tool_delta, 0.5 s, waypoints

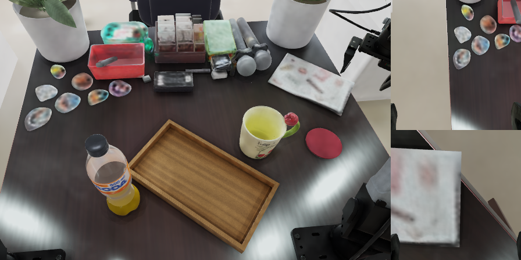R 442 481 495, -5 100 1, 85 4 -52, 98. L -380 251 320, -5 89 46, 99 -1 11, 98. Camera 562, 3 83 56, 100 -4 0

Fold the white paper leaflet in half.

R487504556500500502452
